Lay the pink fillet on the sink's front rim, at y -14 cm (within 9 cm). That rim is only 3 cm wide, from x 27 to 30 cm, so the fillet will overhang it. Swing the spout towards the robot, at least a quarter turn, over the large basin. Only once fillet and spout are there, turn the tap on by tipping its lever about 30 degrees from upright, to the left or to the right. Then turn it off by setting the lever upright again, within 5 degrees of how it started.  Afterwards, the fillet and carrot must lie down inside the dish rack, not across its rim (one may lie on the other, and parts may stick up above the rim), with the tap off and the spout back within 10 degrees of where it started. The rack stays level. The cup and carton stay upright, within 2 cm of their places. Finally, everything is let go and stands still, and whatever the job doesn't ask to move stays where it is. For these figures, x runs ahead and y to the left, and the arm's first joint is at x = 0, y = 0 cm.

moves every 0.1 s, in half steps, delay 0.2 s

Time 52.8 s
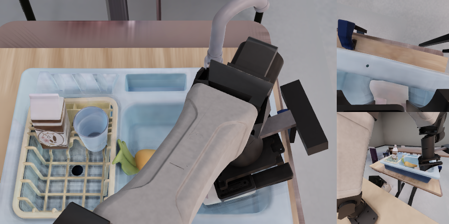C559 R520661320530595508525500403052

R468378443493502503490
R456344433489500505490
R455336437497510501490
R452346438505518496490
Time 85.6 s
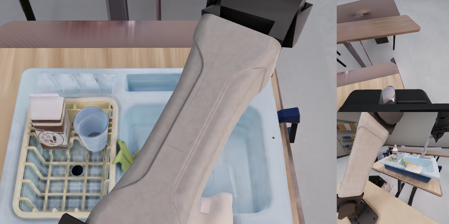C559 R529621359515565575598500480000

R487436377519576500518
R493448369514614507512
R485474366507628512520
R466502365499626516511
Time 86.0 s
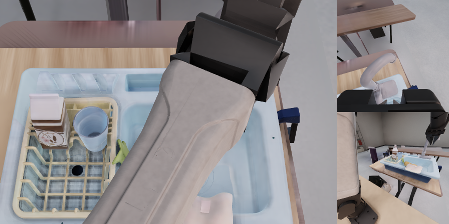C559 R524620343525567570594502465015

R450522357491618521521
R445530347486614522512
R443524338488614518521
R444518334489614517511
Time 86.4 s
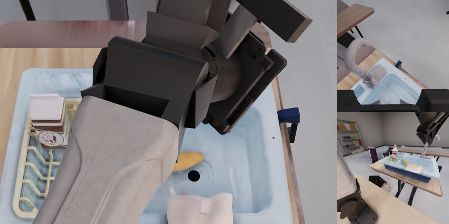C559 R516619327552571548563506423042

R444520337488612514519
R444524341488608514510
R466532410506574509511
R487542477522540503500
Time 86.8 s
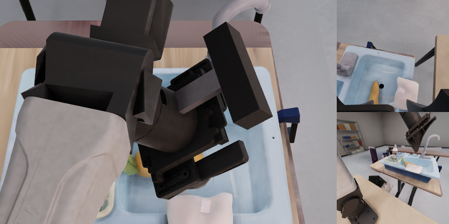C559 R505624309559580513519502402067

R502558487511516498500
R507558486499504497500
R509532494
R507510500506502494500
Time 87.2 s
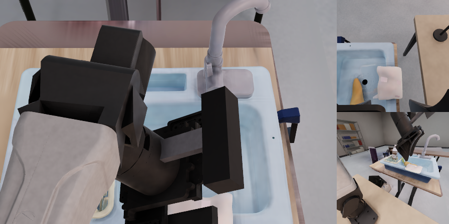C559 R501634300557582498499498400072

R506498506509502494500
R507498504509502494500
R508498503509502494500
R509498501508502496500
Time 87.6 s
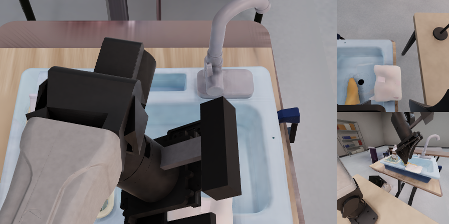C559 R501636299556582496499496400072

R507494500508502496500
R504490501508502496500
R504490501505502496500
R504494498
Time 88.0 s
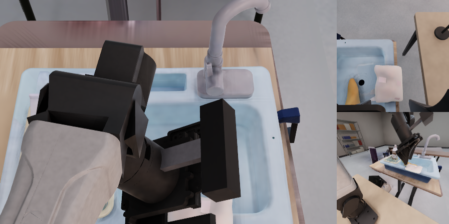C559 R502637300557582498499498400072

hold
hold
hold
R509510504500500500500
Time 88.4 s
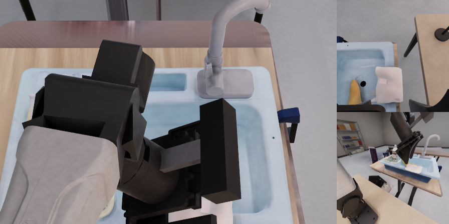C559 R502636300558581499499500400072

R519518508503498499500
R531526518506496499500
R538528525507492497500
R533524515503494499500
R523524501496498502500
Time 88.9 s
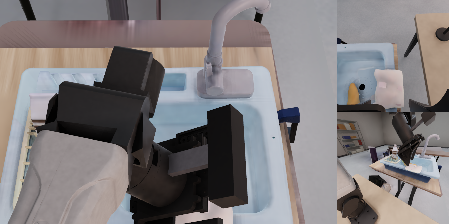C559 R505639300559581499498501400072

R511518495493498503500
R503514495493498503500
R499512497495496504500
R498512499495496504500
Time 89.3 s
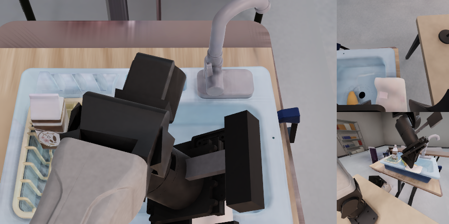C559 R509641300560580500497502400072

R498512499495496504500
R498510499495496504500
R498510499495498504500
R498510499
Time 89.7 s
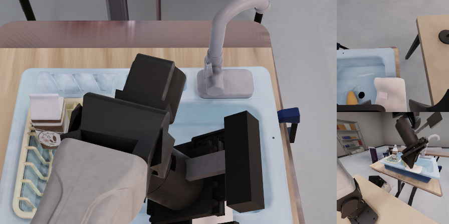C559 R509641300560580500498502400072

R497510501
R496508502
R497508501
R497504501
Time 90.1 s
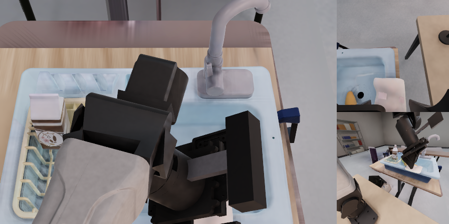C559 R509642300559581499498500400072

hold
hold
hold
R501504503
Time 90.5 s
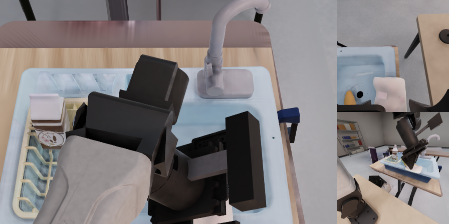C559 R509643300558581499499500400072

R504510505503500499500
R506516506
R506520506
R507520507
R508518510504498498500
R507520504
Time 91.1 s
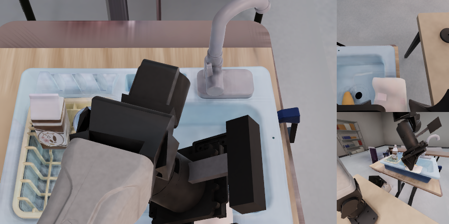C559 R509645300558581499498500400072

R504522498500500500500
R504514498
R504504501
R503502502
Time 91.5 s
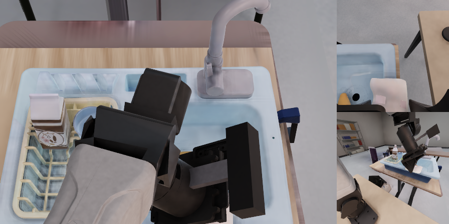C559 R510648300558582498499499400072

R502502504
hold
hold
hold
hold
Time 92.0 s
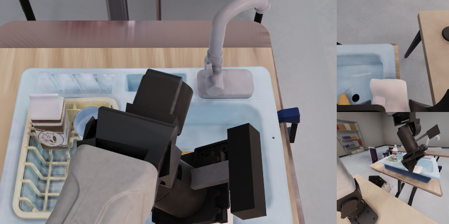C559 R510648300558581499498500400072

hold
hold
hold
R501500498500500500493
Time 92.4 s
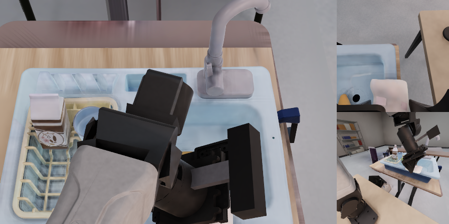C559 R510648300558581499498500400072

R499500497500500500493
R499500497500500500487
R500498500500500500487
R500498500500500500493
R500498500500500500487
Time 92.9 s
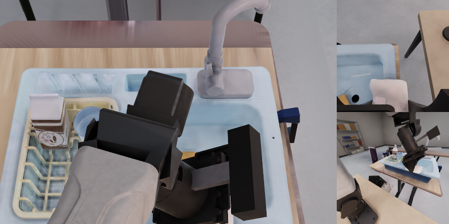C559 R510649300558581499498500400054

R501496503501500498493
R499496504501500498487
R497472493497500501487
R493448481494500501493
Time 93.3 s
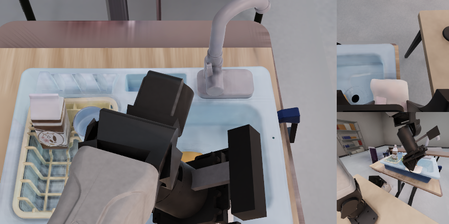C559 R510649300558581499498500400053

R479420481494482501493
R466402487496464499493
R441410517503430495490
R422422549512402493490
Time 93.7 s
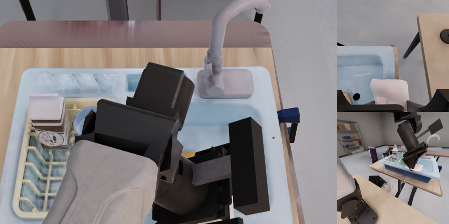C559 R510644299558582499501498400052

R406444560514388493490
R402466558512386493490
R399484541506390494490
R395486532503392495490
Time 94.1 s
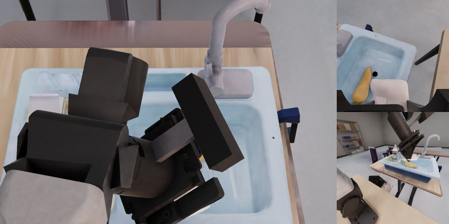C559 R497635305551580530550501413052

R394482531505392496490
R393476532508392496490
R393482532508392496490
R392488530507392497490
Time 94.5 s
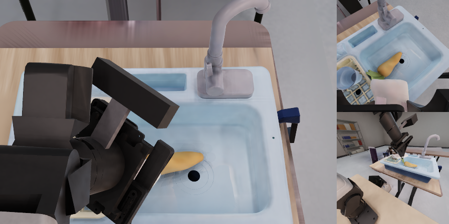C559 R483636308533581549583500445052

R405510531507408497490
R421530537506424499490
R450554546508458498490
R474568557512486500490
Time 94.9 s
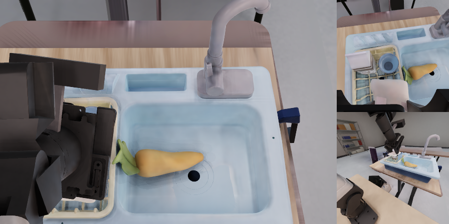C559 R469636313506580559599500490052

R489568546512500500490
R494558534509504501490
R495548516504502501490
R494544501497500501490
